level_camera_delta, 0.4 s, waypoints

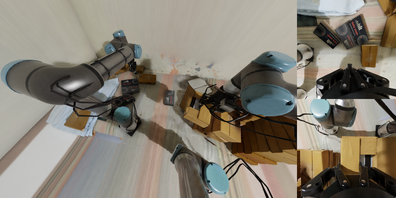R 340 435 249, -7 100 7, -86 -10 50, 63. L -121 483 666, 26 97 -2, 22 -4 97, 1. Camera 760, 0 80 60, 100 0 0

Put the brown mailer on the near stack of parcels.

R655526451499500499461 L500500500500500500499
